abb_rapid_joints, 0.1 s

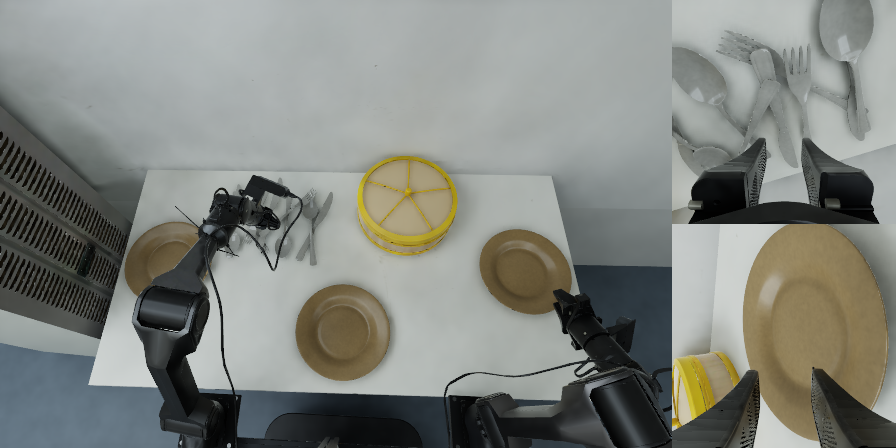R joints -72 96 -34 76 55 -58, 247 -488 102, 81 10 -57, -54 -23 -81, 28. L joints -8 115 -83 0 38 13, 471 219 82, 40 -4 -92, 37 92 12, 30. Camera 12 -1 990, 43 2 -90, 1 -100 -2
T_ROB_R: MoveAbsJ [-71.9,96.1,-34.1,76.3,54.8,-58.0], vmax, fine, tool0;
T_ROB_R: g_MoveTo 27.6;
T_ROB_L: MoveAbsJ [-7.9,114.7,-82.7,-0.1,38.3,13.1], vmax, fine, tool0;
T_ROB_L: g_MoveTo 30.2;

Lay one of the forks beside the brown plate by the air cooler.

T_ROB_R: g_MoveTo 28.3;
T_ROB_L: MoveAbsJ [-4.4,119.0,-91.5,-4.2,45.1,10.4], vmax, fine, tool0;
T_ROB_L: g_MoveTo 30.8;
